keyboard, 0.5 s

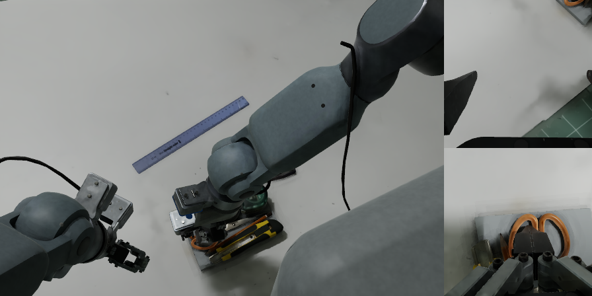R -48 1097 372, -24 97 -9, -36 -1 93, 0. L -180 950 306, 12 97 23, 89 0 -45, 101. Camera 1124, 0 88 47, 100 0 0

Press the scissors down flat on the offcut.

R> a2 s1
